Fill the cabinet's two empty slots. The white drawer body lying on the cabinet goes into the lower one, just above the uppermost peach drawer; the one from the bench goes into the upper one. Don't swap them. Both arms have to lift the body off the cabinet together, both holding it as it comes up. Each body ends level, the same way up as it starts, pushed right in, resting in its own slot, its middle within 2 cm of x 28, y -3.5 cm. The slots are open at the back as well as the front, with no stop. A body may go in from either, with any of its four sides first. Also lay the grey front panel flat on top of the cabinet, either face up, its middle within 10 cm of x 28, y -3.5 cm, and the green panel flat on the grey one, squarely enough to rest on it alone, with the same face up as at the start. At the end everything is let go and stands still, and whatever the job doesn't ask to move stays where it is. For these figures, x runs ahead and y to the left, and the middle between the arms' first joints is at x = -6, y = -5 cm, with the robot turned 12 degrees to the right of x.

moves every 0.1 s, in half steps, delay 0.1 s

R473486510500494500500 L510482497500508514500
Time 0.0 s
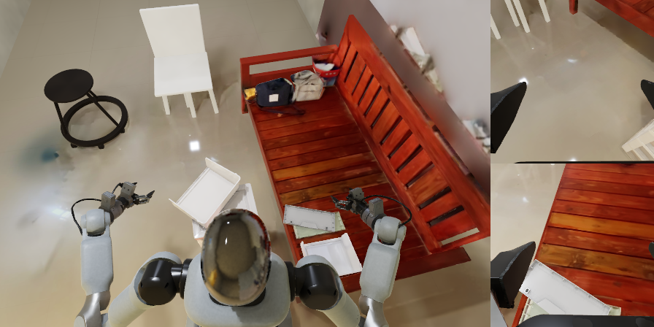C560 R611785379469559575592499539099e602761241 L386784382532557576592501461099e385754240

R444470518500490500500 L517464494498516531500
R399446532500482500491 L535434487497530551488
R370436542500476500490e579440530 L548420481494540563488e423390510
R355430546502474498486e627376527 L556416478493548566482e421378525
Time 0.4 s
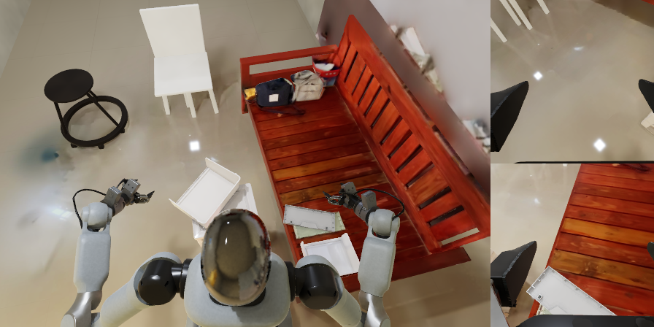C560 R597777384462558572589500546095e606758245 L389775380526567570582524448092e377745241

R355450533497474494491 L557426474489550566488
R350460528496474497488 L555434473486552562483
R351454532497476496492e580384602 L559438470486554558488
R353458530497478494488e565382623 L554448469481554555482
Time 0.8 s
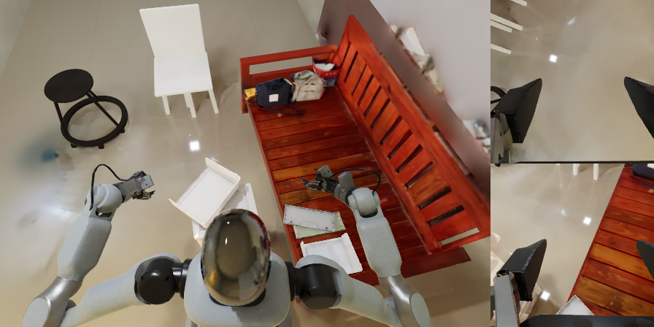C560 R567765393451559564580500560080e627736258 L400760375514582555539547421072e363722251

R352464528495478493491 L556454464477556554488
R350470526495480493487 L556464462475556552486
R339468532495480491491e497412672 L555474458472556550491
R321470532492480487487e478390699 L556490452468558547495
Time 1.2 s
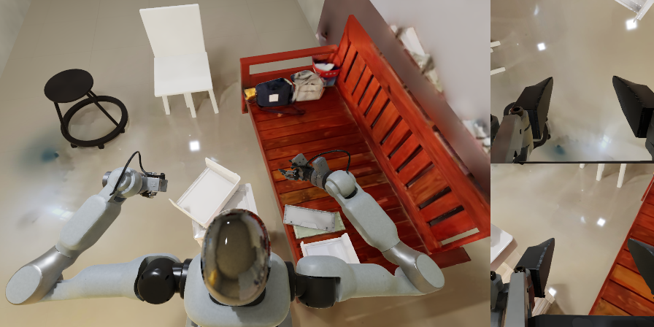C560 R541758399445561557572500570066e634720281 L412752367498593536487536408054e358702271

R301472537490478483491e452364726 L558500450463556543500
R289480538489478477490e420340745 L540508452466544535500
R287488538488480469494e384322748 L528512466475532526500e551372564
R297500537487482463500e347314730 L516510482487514512500e536412527
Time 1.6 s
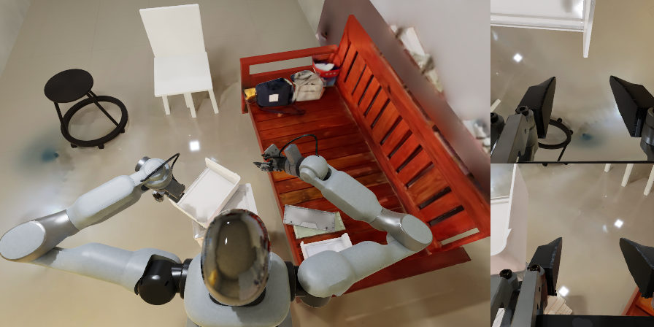C560 R504753403440566545562504578052e622703315 L424753357481597515445502416051e363676292

R319506536489486465500e323330685
R351512534490492471500
R363522530487496476500 Le511470494
R386516523489496481500e333406552 Le517458492
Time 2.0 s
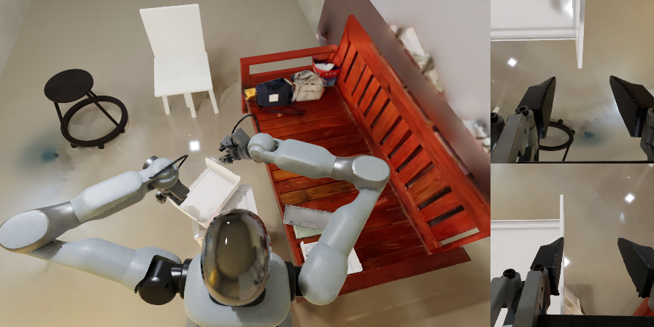C560 R473755407450580533556501583051e594679345 L424753357480597514445501417051e366667294

R420512523492500485500e364420522 L496498501
R469508522497502490500
R494500515 Le506490497
R507502509 Le506490497
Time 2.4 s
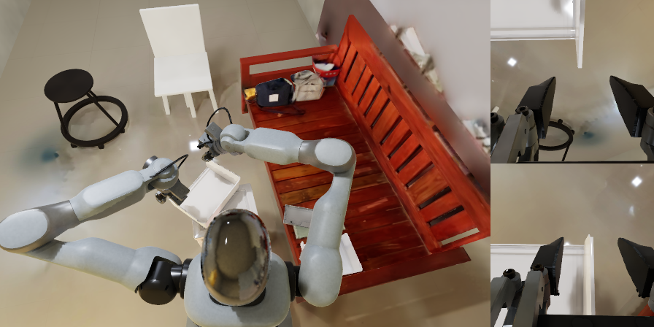C560 R458757409457586528555500584051e571666351 L424753357480597514445501417051e368662293

hold
hold
hold
R500524500500500500485 L502526498498502500485
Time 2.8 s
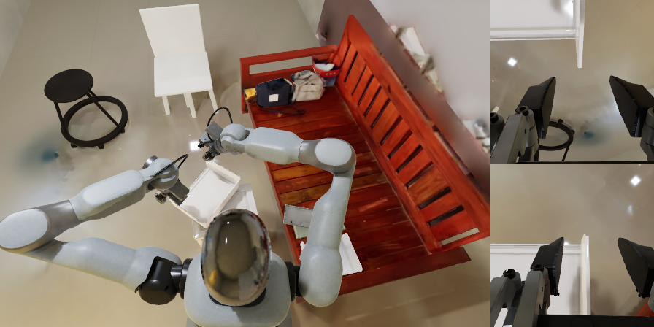C560 R459757409457586528555500584051e570666351 L424753357479597514445501417051e369661293

R500550500500502500485 L502552498498502500485
R501568496500502500474 L501566494498500500474e516484526
R499568492500500500482e479504507 L501566494498500500482e520480530
R501540494500500498469e476482499 L497538492498500502469
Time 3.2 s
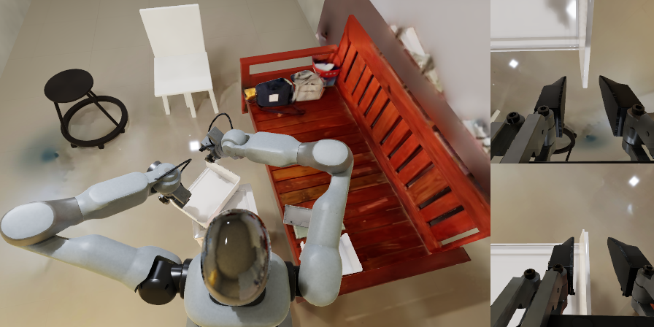C560 R459766410457585529556500583028e570670353 L425763357480597515444501417028e370660296

R503512496500498498477 L499512494498500502477
R500494500500500500488 L502498500500500500489
R500496500e489478493
R498464500e490460487 L500468500e508478481
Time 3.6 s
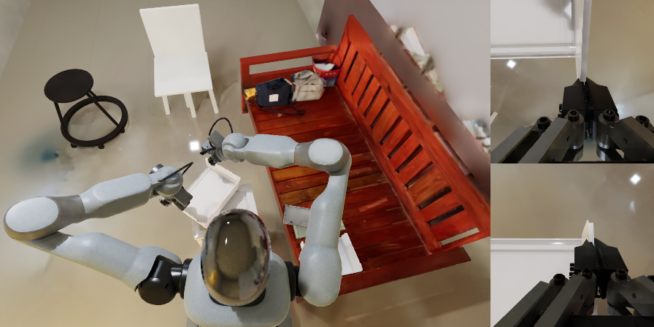C560 R459770409458586528556500583004e567667352 L425766356479597514444500417003e372658298

R496432501 L500436500e509466464
R502418512504502501497 L498426516502504502498
R508426515502506502497 L499432526502508500498
R540462543502526502497 L503468580502526500498
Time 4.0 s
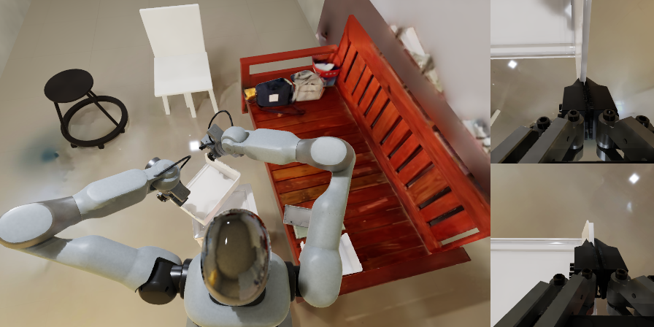C560 R460759409458586529557500582004e567660349 L425755357480597514442500418003e374653295

R568494574502542502498e511486490 L504500633502542500498e541472563
R581514576500548502497e510496497 L510518654500546498498e550480588
R580514574502550500497 L512518662500546498498
R579516566502552500497 L520520663500546498498
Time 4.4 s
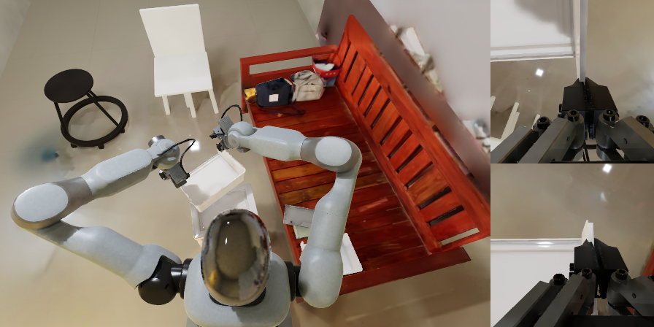C560 R475759422469586540579500561004e570658348 L426755383485597520420500440004e381650306

R579516562502552502497 L526520662500548500497
R570520557500548502497e520550517 L533522655502546500497
R562524554500544502497e519568524 L534526649502542498497
R526552547501526504497 L516554607500522498497
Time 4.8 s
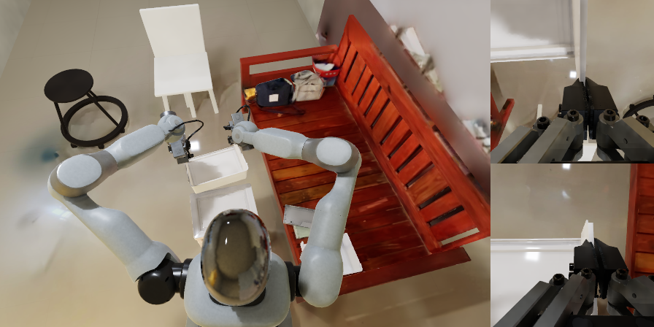C560 R491763434486586549596499529004e572664350 L431759414493597524404500473004e391655326

R502574542500510502497 L501578568500506498497
R492612519e494602529 L497614525
R496634503e505620526 L502634502
R498650486 L506648485
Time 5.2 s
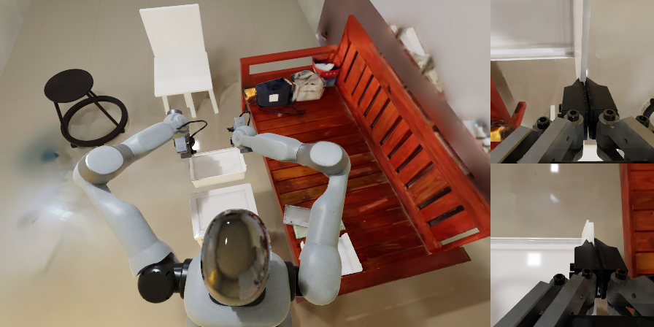C560 R493781441489585551598499522004e570680355 L432777427495597525402501479004e397666338

R500646488 L506646485
R499642490e490610503 L504642485
R499640490e492620497 L504642485
R500622486 L506622483
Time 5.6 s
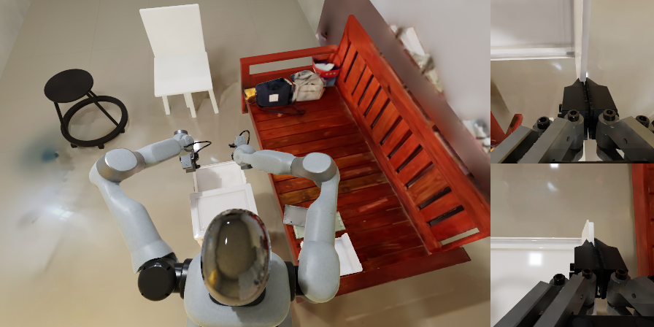C560 R494810439489586550597499522004e569701357 L432807425495597525402501479004e399680346

R500600486 L506602483
R499550496 L505554491
R500514498e505524493 L503518494
R499492506e507514495 L503498504
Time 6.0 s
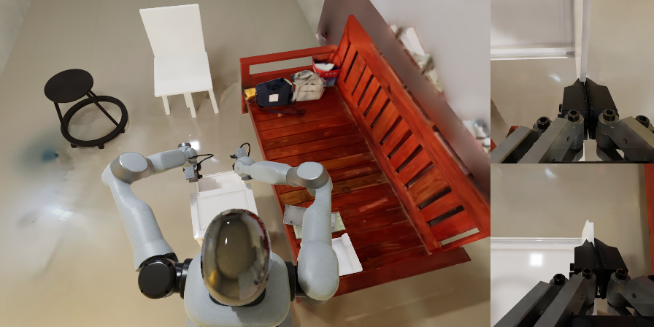C560 R494827436489586549598500522004e567714356 L433823422495597524402500479004e402690350

R499496504
R499496504
R499496504
R499496504
R499496504
R498496502
hold
L504502497
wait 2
R501502492 L505504489
R504504483498500500497 L508508483496500499498
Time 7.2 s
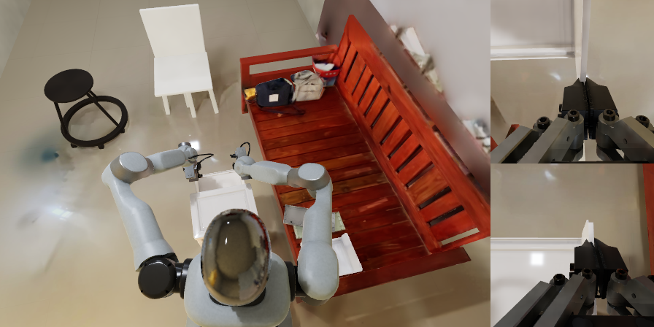C560 R494827436489586550598500521004e568716356 L433823422495597525402500479004e402690350

R503504479 L507506477
R501502480 L505504477
R500494484e517512494 L504496481
R498486488e519512493 L502488486
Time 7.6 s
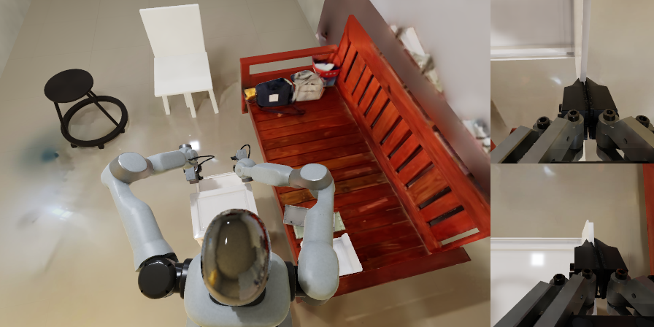C560 R495827433490586549598499521004e570716355 L434824419496597523402500479004e401690349

R498490482 L503492479
R501496476 L504498473
R500502482 L503502479
R497500492 L501502490
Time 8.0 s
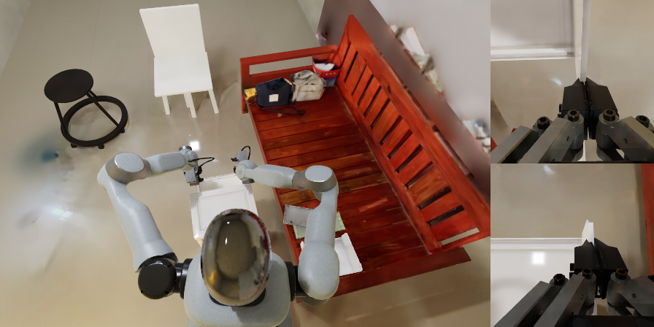C560 R496826430490586549598500521004e574717354 L435822416496597523402500479004e400688348

R496500497 L499500496
R496500499 L499500496
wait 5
R503500475488500498508 L505502475490500497508
R508502451475500495500 L510502452479500497500
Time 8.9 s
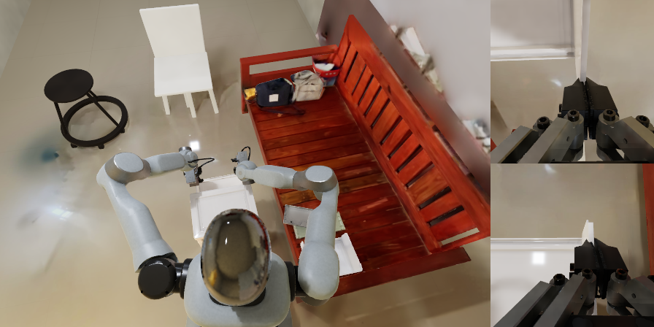C560 R496827427490588546598500521004e574716354 L435823413497598519402501479004e400687348

R509496446471500494500 L511498448477500497500
R511498444469500494500 L510496456479500495500
R511500444469498494500e498498500 L510496456479500495500
R509500444471498494500e494498503 L508496457479498497500
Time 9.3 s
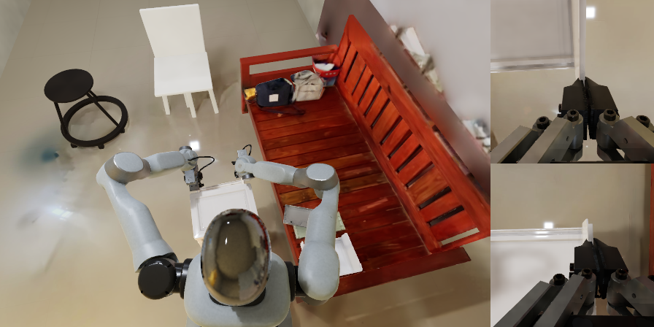C560 R499826416494596528598500521004e574714355 L438823401500600503402500479004e400687348

R508502442469500494500 L509496458479498497500
R508502442469500494500 L508498457477500495500
R502500469484500498500 L504498481488500498514
R497500490 L498498502498498500505
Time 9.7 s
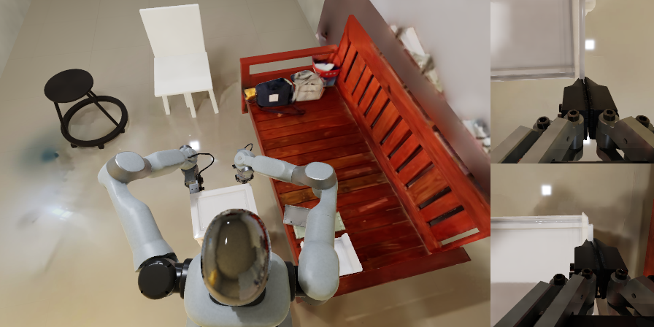C560 R501826406498600508598500521004e572713355 L440823391503599487402500479005e401687349

R497500494 L495498511
R501502494 L493498511
R499502494 L495498511
R499502494 L495498511
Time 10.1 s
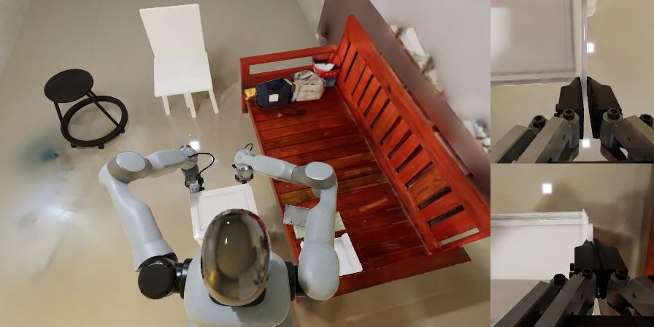C560 R501826405498600508598500521004e572713355 L440823391503599486402500479008e401687349

R499502494 L495498511
R499502494 L495498511
R499502494 L495498511
R499502494 L495498511
L497500508
L499500504
hold
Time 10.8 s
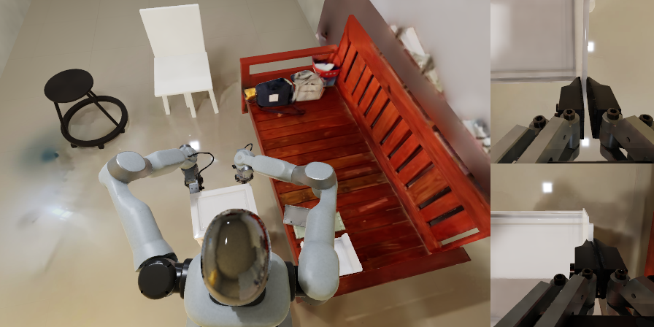C560 R501826405498600507598500521003e572713355 L440823392503599486402500479007e401687349

hold
hold
R502500498500500500524 L500498502502500500520
R502498500500500500524 L500498502502502500520
R500492528504500499518 L493504521508502503514
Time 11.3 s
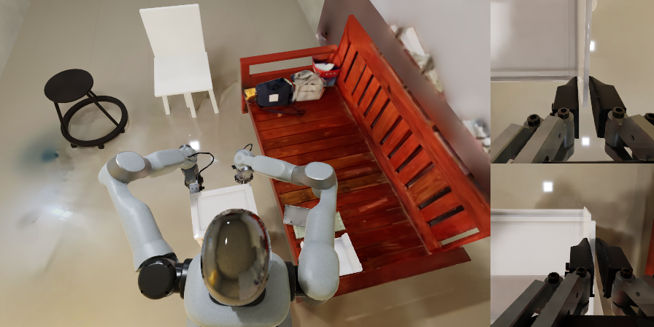C560 R500826404498600507598501522023e571713355 L440822392504599487402501479023e401688349

R495486555510500501505 L489510538515500504500
R493482570514502502500 L493518553521508505500
R495482569512502502500 L496524563525518505500
R529490549510502501500 L526522543512546502493
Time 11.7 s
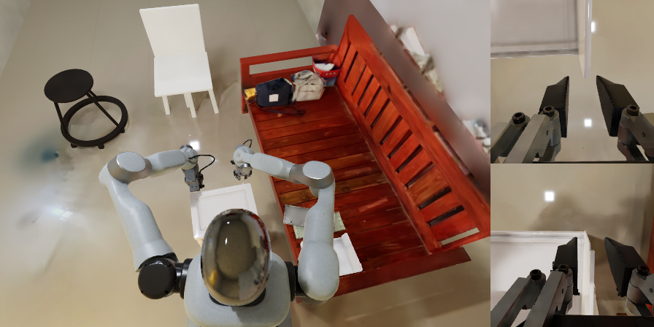C560 R498824413496599513598501522027e571713356 L439825401501600500401501484027e402689349

R563494530506502499500 L549520520500570500493
R611504513506502499500e576474482 L562518514498578500489
R636508508506500499500e595470473 L554520515498578500493e579500534
R653516494506500497506 L558520512496580501491e595494534
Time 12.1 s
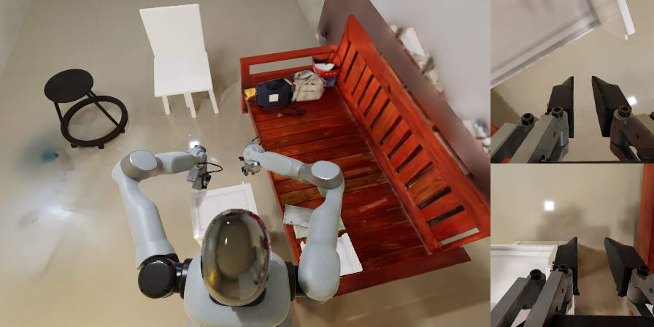C560 R516824419495598518598501522027e582710352 L452830405504600501409503542015e413692355

R645520481506502499506 L547516518497580504494
R641524469506502499508 L545516520498578502494
R641524465506500499505 L549522518498576500500
R640524461506500501507e585478438 L536542511496566499493e579536514
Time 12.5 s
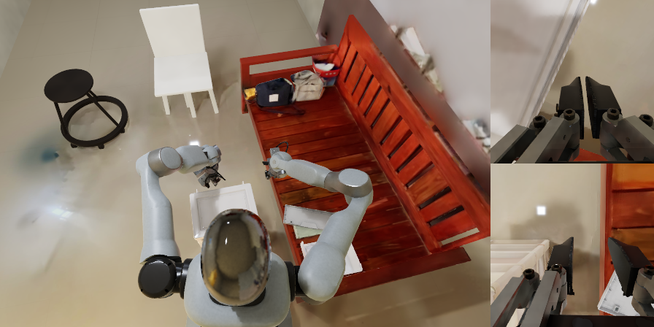C560 R541828415495597522598501521034e600707343 L463832408503600497443504582006e428693359

R640526463506502501505e578476435 L523560507494554499500e564560510
R642526459506502497507 L503562490488536500500
R637526453504502499505 L503554479485524496500
R630526448504500499506 L503526465485512496500
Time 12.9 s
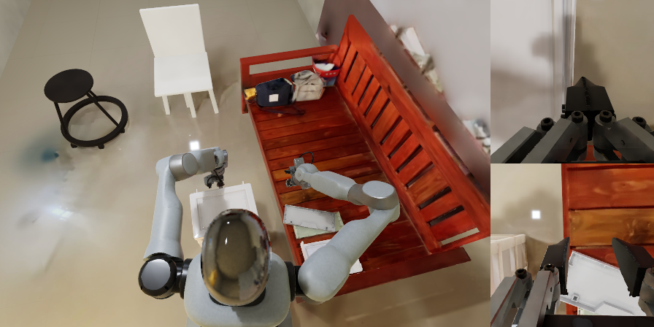C560 R569833407493596526598501521042e616704329 L469843405504599488476513596000e440703361

R634526444506502499500 L505502447484502498500
R624528433506502499500 L512490436479500497500e478506499
R621530427506502499500 L511490430477500495500e473512497
R614532418 L515496431477500495500
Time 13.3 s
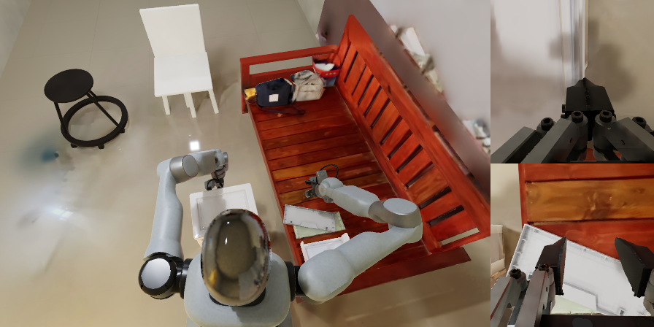C560 R594838395493595531598500522046e628703313 L470843395506596474479527594000e439706361

R616532414504502499500 L513498432477500497500
R609530407506502501500 L511500446484500498500
R608532399e528504407 L506502457490500497500
R605534393504502499500e522504410 L503502473e479510497
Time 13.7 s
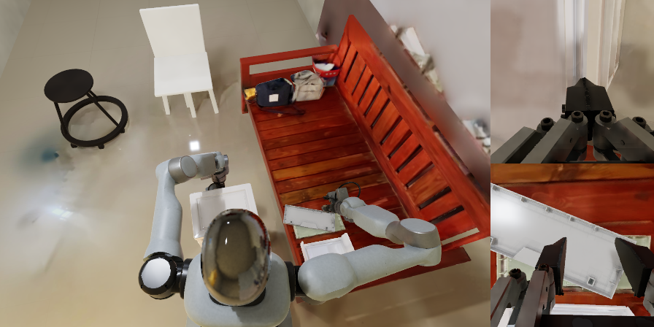C560 R617845375491594534598501522046e635702294 L473842382509591461480540589000e438708361

R603530395508504499500 L500502488e479510497
R602532388506504497500 L501504494
R601534384504502497500 L501504496
R582526406 L499504496
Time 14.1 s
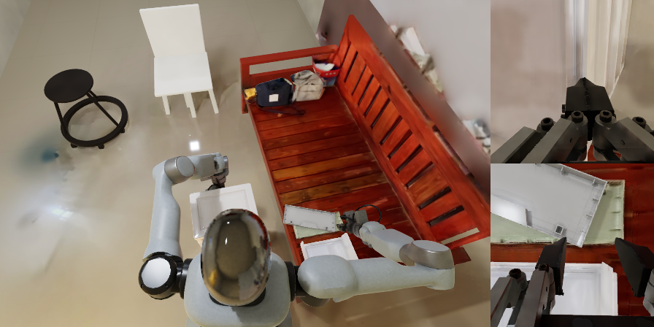C560 R633850357491592539598501521046e638701282 L473842381509591460480541589000e435708361

R569520426500500498500 L499504496
R536508467 L499504496
R524504485 L499504496e492508499
R508500501 L499504496e492508499
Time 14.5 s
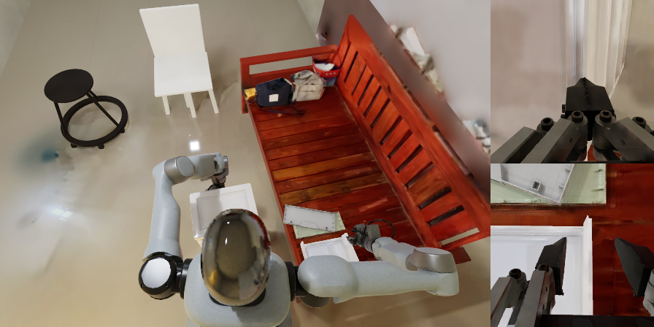C560 R643853345491592539598501521046e638701278 L473842381509591460481541589000e435709361

R506500501 L499504496
R506500501 L499504496
R506500499 L499504496
R506500499 L499504496
R506500501 L499504496
R506500501 L499504496
R506500499 L499504496
R506500499 L499504496
R506500499 L499504496
R506500499 L499504496
R509508489 L487500512508496499500
R511518476 L477496525514492496500
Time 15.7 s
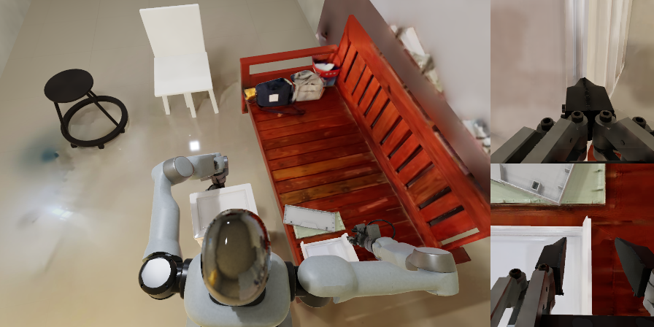C560 R643854345491591540598501521046e638701279 L473842381510591461480541589000e432708360

R509542475500502498490 L450482545523486491500
R508558483500502498490 L434466553529482488500
R503566490498498498479 L423450541526482486500
R507566493498498498484 L426442520522484485500
